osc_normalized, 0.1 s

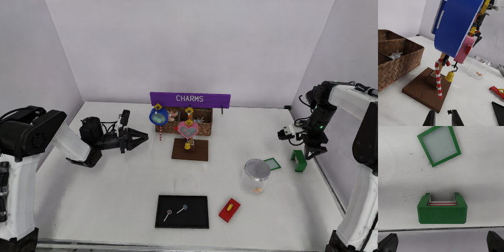R 383 -441 110, -1 0 -100, 100 -8 -1, 93. L 411 154 117, 27 -96 -4, -90 -27 34, 16. Camera -163 -11 691, 75 0 -67, 2 -100 2

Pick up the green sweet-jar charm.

[-0.003, 0.006, -0.034, -0.050, -0.013, 0.005, -0.99, 0.000, 0.000, 0.000, 0.000, 0.000, 0.000, 0.65]
